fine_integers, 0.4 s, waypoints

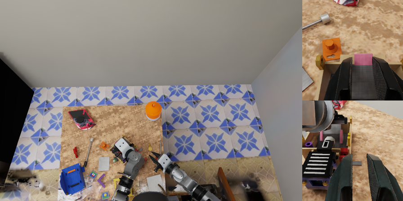R 284 -12 106, 65 72 -25, 74 -67 -1, 14. L 357 166 70, 60 63 -50, 72 -69 -1, 19. Camera 73 13 1146, 44 -3 -90, -3 -100 2
28359,-1216,10568,-19743,-8618,-15143,1388,35695,16570,6998,-22333,-9476,-12811,1911

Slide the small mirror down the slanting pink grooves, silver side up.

28360,-1231,10576,-19739,-8618,-15150,1292,35953,16780,6656,-23206,-9386,-11899,0
